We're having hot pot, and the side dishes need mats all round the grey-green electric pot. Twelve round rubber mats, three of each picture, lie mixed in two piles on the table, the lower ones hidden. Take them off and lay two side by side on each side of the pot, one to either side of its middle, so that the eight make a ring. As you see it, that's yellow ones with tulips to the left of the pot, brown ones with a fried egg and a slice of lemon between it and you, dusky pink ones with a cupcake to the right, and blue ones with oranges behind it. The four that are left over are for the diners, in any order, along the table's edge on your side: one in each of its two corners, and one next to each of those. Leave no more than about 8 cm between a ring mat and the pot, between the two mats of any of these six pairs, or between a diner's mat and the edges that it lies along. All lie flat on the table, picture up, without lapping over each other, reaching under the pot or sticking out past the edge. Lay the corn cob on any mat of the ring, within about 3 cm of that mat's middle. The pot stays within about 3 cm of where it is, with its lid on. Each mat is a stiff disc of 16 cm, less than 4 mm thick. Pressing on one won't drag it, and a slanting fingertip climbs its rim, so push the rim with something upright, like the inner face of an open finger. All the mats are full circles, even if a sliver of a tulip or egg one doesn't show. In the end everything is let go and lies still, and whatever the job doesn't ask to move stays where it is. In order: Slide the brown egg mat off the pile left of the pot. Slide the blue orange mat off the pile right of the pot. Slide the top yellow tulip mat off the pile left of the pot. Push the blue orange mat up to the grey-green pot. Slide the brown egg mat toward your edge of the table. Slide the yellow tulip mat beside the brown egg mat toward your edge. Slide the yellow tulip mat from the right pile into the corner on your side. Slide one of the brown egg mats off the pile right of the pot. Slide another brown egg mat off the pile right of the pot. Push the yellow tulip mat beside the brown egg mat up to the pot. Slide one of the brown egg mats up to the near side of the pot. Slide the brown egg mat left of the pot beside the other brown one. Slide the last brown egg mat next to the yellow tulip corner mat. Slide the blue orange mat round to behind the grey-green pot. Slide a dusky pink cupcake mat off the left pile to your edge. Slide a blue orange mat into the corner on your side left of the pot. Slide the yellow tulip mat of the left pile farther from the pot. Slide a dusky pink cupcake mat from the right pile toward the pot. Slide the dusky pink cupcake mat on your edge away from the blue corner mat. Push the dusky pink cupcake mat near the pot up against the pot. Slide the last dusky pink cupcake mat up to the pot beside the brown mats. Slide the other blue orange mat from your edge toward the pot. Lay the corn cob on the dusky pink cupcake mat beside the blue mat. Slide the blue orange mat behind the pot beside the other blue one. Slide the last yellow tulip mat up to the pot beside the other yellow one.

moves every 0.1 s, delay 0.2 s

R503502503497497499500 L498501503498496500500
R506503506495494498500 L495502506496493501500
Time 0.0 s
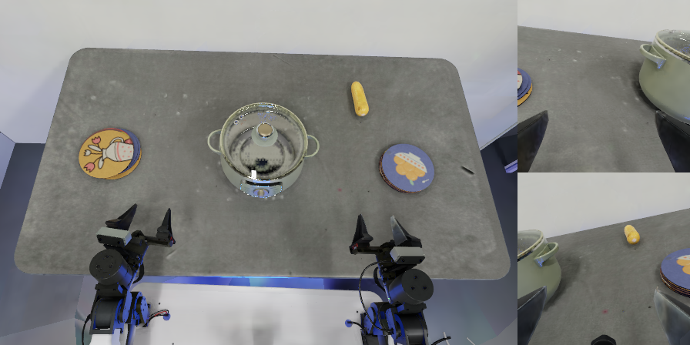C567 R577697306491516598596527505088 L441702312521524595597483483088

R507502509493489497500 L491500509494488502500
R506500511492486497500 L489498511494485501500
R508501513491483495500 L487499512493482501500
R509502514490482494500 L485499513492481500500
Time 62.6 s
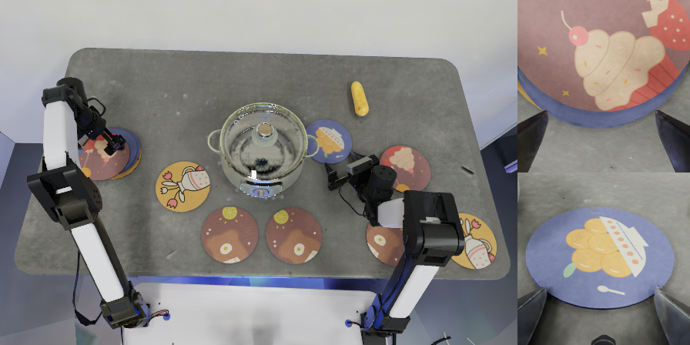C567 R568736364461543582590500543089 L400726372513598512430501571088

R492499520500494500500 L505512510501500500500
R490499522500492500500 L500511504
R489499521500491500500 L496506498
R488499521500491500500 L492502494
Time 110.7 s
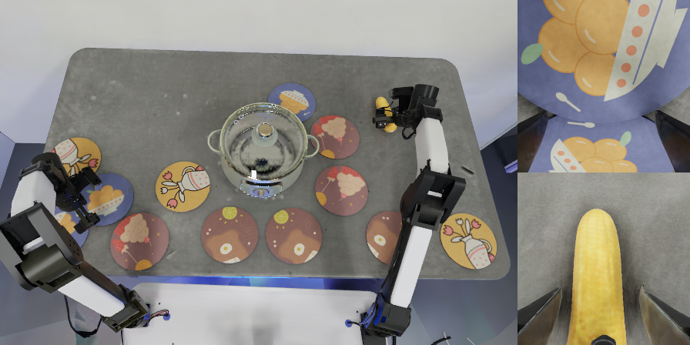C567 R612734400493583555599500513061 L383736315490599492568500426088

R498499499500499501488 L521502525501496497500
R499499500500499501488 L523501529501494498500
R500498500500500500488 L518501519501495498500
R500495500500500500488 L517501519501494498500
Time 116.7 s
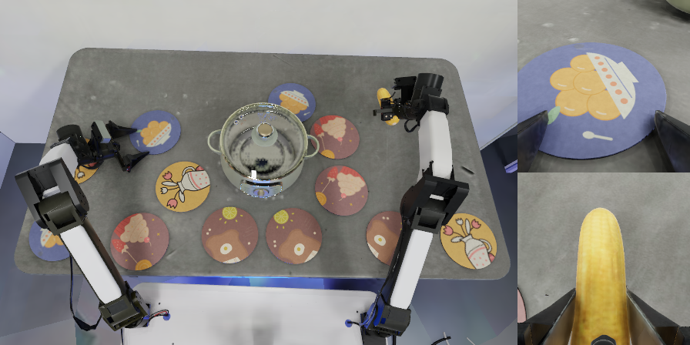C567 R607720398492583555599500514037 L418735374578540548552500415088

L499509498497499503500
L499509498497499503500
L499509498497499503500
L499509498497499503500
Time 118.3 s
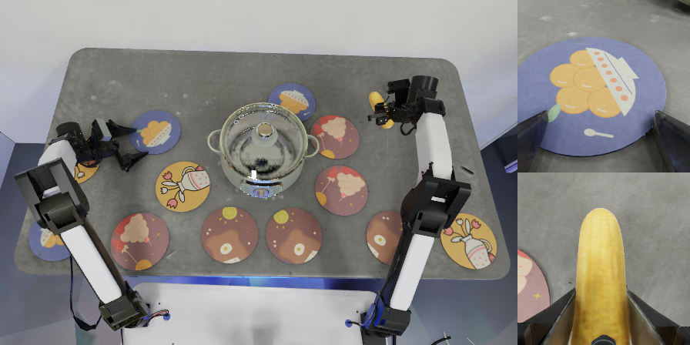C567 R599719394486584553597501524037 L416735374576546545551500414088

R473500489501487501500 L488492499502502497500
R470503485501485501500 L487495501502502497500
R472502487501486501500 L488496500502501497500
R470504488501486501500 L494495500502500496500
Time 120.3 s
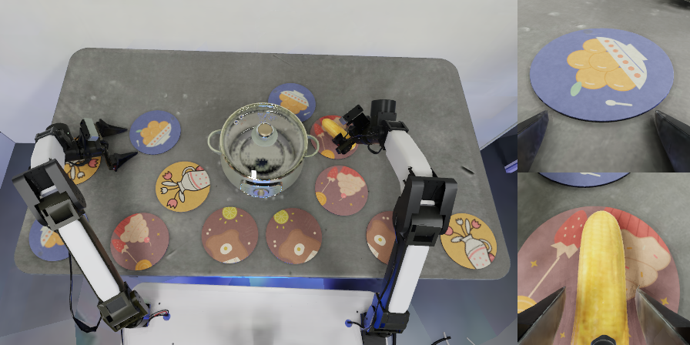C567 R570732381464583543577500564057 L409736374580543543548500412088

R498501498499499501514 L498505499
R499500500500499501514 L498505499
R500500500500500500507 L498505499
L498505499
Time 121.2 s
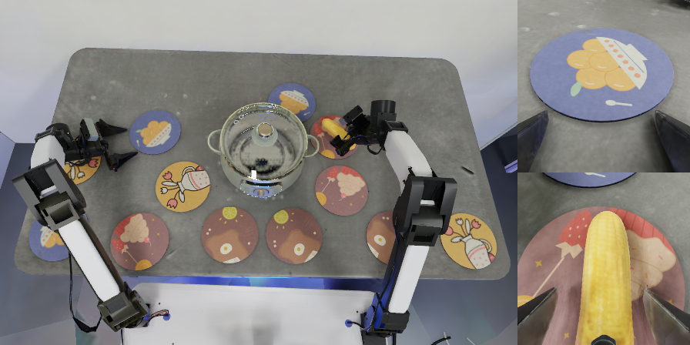C567 R569732380463583542576501565074 L409736374580543543548500412088

R511464487499505499500 L498505499
R509473488498505499500 L498505499
R512479483497506498500 L498505499
R515481477496508498500 L498505499
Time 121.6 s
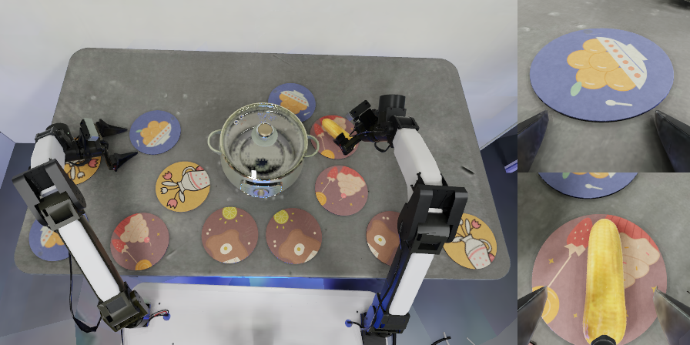C567 R572721377464583543578501563088 L409736374580543543548500412088

R517476473497509498500 L498505499
R512484484498506498500 L498505499
R512489481497507498500 L498505499
R514490473496509498500 L498505499
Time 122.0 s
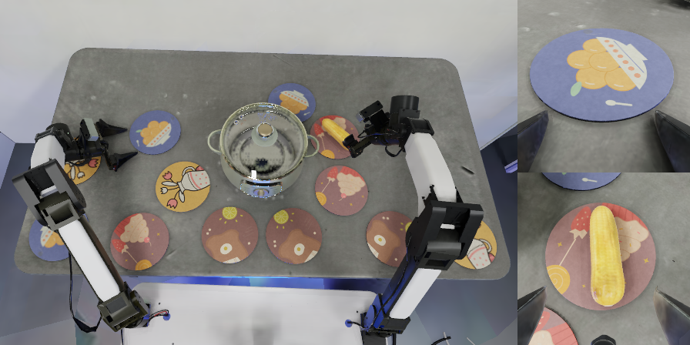C567 R576713370470585544583501556088 L409736374580543543548500412088

R518484467496510498500 L498505499
R512489480498507498500 L498505499
R511494478497507498500 L498505499
R513495470496508498500 L498505499
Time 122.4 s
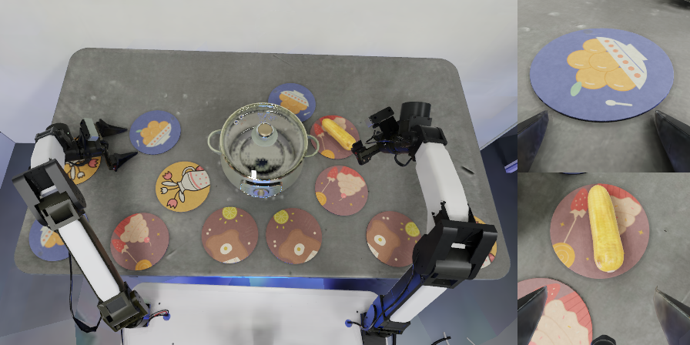C567 R581708361475587543588501548088 L409736374580543543548500412088

R517490465496509498500 L498505499
R512493478497507498500 L498505499
R511497477496507498500 L498505499
R512498469496507498500 L498505499
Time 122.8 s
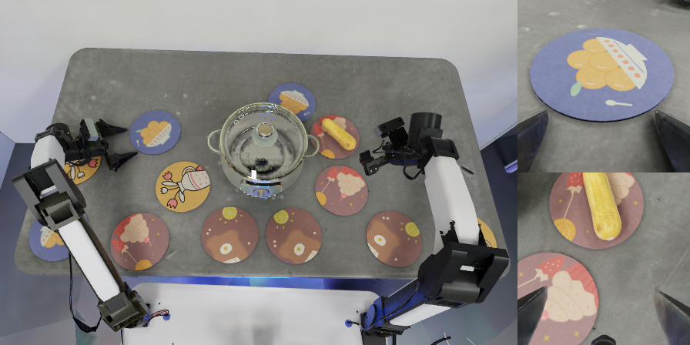C567 R585705350481589542591501541088 L409736374580543543548500412088

R516494463496509498500 L498505499
R511496476497506499500 L498505499
R510498476497506499500 L498505499
R511500469496506499500 L498505499
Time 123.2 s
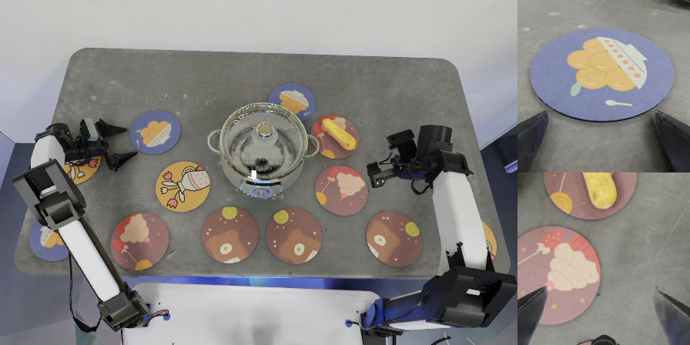C567 R589703340486591539594501533088 L409736374580543543548500412088

R513497464496507498500 L498505499
R509498477497505499500 L498505499
R507499480497504499500 L498505499
R507500480498504499500 L498505499
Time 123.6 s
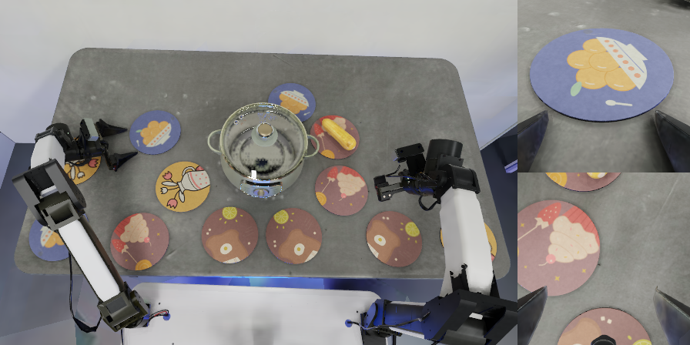C567 R592703329489593536596501526088 L409736374580543543548500412088

R507499479498504499500 L498505499
R506500483498504499500 L498505499
R505500487498503499500 L498505499
R504500489498503499500 L498505499
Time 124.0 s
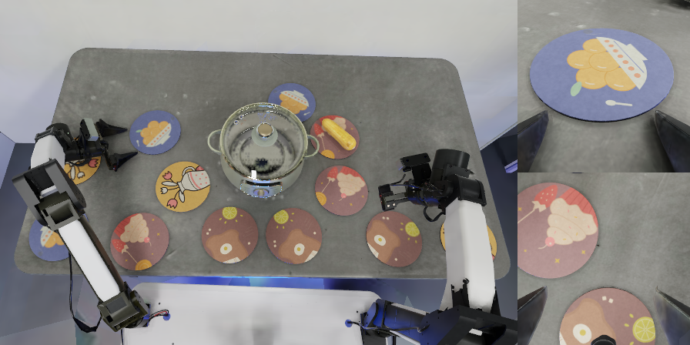C567 R594702323491593535597501522088 L409736374580543543548500412088

R504500490 L498505499
R503500489 L498505499
R503500490499502499500 L498505499
R503499490 L498505499
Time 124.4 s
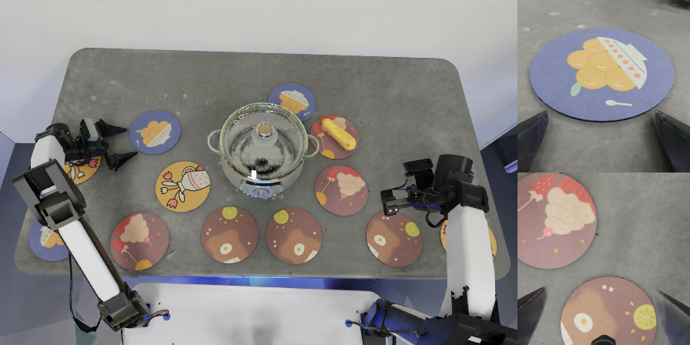C567 R595703319492594533598501520088 L409736374580543543548500412088

R503500491 L498505499
R503500493 L498505499
R501500496 L498505499
R501499498 L498505499
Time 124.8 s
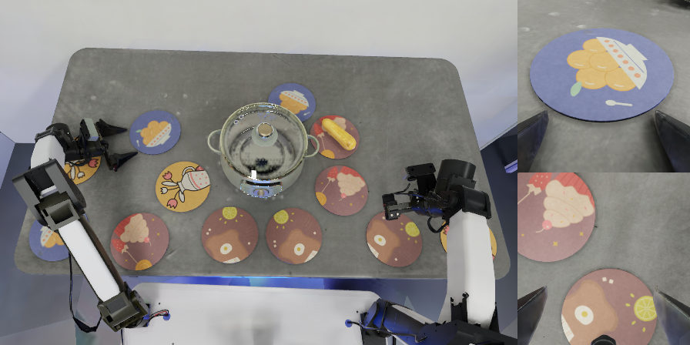C567 R596703316493594533598501518088 L409736374580543543548500412088

R501499498 L498505499
R500499498 L498505499
R500499498 L498505499
L498505499
L498505499
L498505499
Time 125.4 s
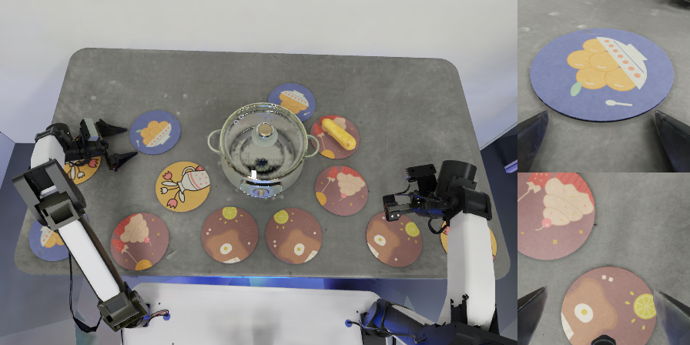C567 R596702316493594533598501518088 L409736374580543543548500412088

L498505499
L498505499
L498505499
L498505499
L503503502
L508501505
L514501508
L519500510499501502500
L522500511
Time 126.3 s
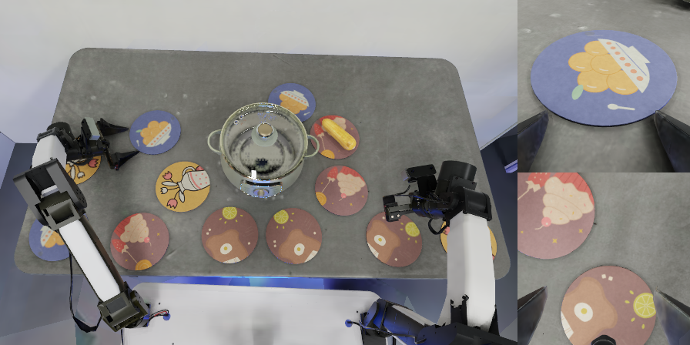C567 R596702316493594533598501518088 L410736376579543544548500412088

L523500512
L523500513
L524500514
L525500514499501500500
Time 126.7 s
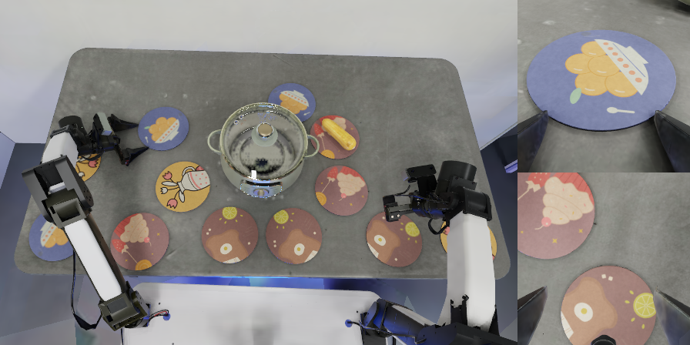C567 R596702315493594533598501518088 L418736379579543543547500412088

L524500513
L524500512
L524500512
L523500512
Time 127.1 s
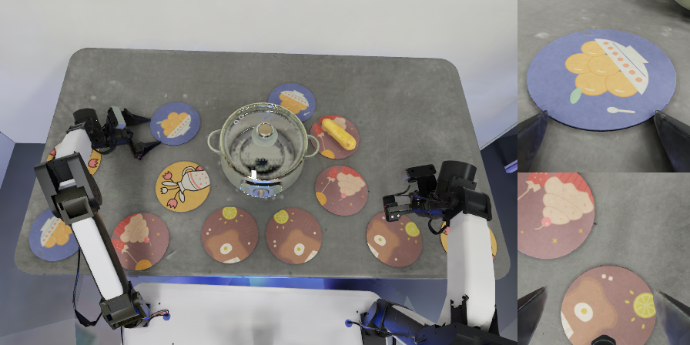C567 R596702315493594533598501518088 L427736384580544542546500411088

L524500512
L525500512500500499500
L525500511
L525500511
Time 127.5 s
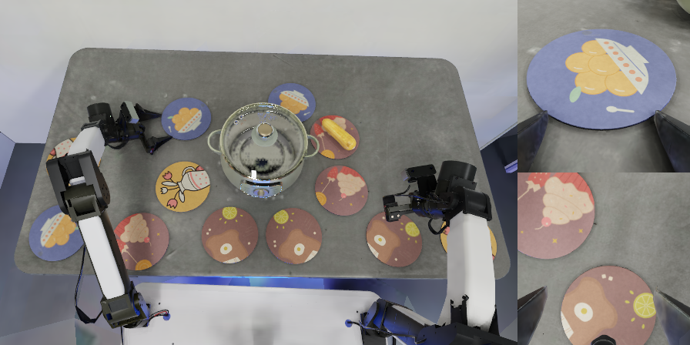C567 R596702315493594533598501518088 L435736389579544542547500412088

L527500512
L527500511500500499500
L525500511
L524500511
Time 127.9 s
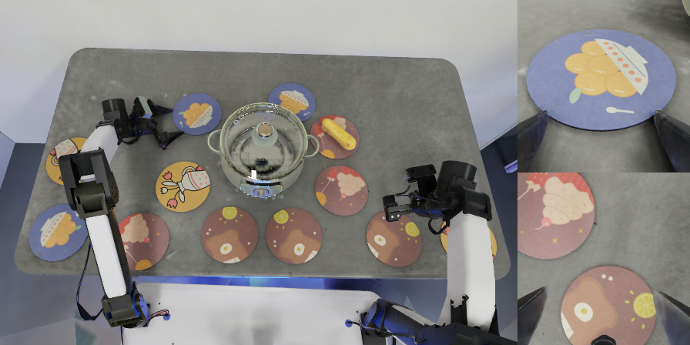C567 R596702315493594533598501518088 L444736393579544543548500412088

L525501511
L526501511500500498500
L528501511
L526501511
